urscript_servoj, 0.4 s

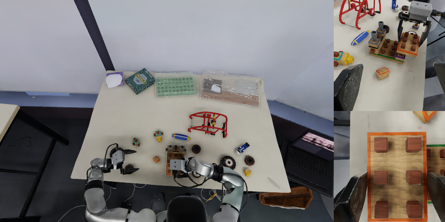R joints -72 -39 59 -17 48 64 30, 241 22 66, 1 52 -85, 100 -1 1, 63. L joints -74 99 -96 19 -92 -20 -85, 253 220 179, 23 -91 -35, -95 -28 10, 80. Camera 71 60 1021, 48 2 -88, 4 -100 0
servoj([-1.2589, -0.6742, 1.0224, -0.2904, 0.8404, 1.1096, 0.5266]) # right
rq_move(56) # right
servoj([-1.2889, 1.7292, -1.6686, 0.3317, -1.6034, -0.3573, -1.4813]) # left
rq_move(2) # left

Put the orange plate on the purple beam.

servoj([-1.2429, -0.6733, 1.0422, -0.2789, 0.8228, 1.0875, 0.5317]) # right
rq_move(98) # right
rq_move(0) # left
